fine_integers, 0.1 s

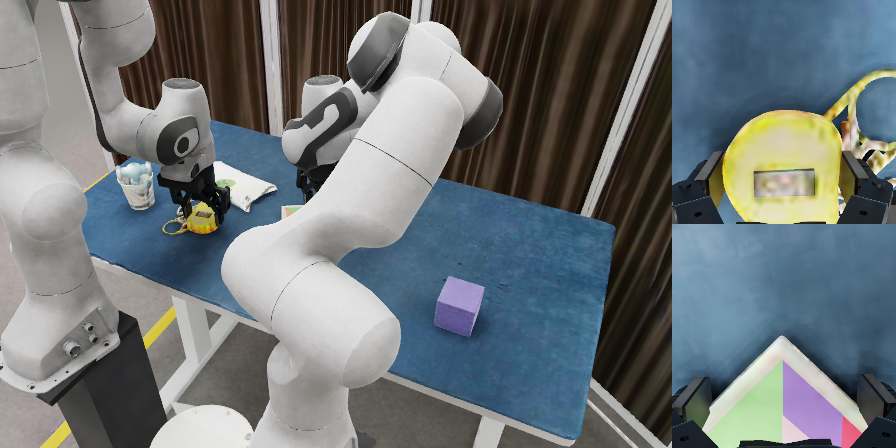R 526 28 10, -1 -1 -100, -20 -98 1, 85. L 355 242 23, 0 0 -100, -23 97 0, 64. Camera -407 -507 856, 68 36 -64, 48 -88 1
52627,2840,953,31181,-3147,-149,8481,35522,24226,2347,3588,-31191,-60,6381

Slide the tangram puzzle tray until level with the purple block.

50400,2649,1013,31180,-3048,21,8489,35522,24224,2346,3573,-31198,-88,2366
